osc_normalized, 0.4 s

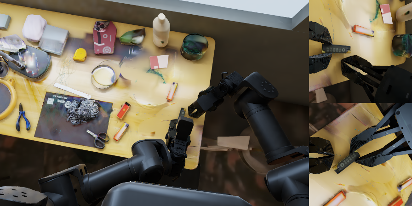R 337 -101 16, -35 33 -88, 69 73 0, 0. L 291 -58 29, 61 -6 -79, -10 -99 0, 21. Camera 179 31 928, 19 3 -98, 17 -98 0

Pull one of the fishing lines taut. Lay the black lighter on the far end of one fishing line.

[0.000, -0.005, -0.009, 0.000, 0.000, 0.000, 1.00, 0.005, -0.045, -0.071, -0.002, -0.004, -0.007, 0.28]
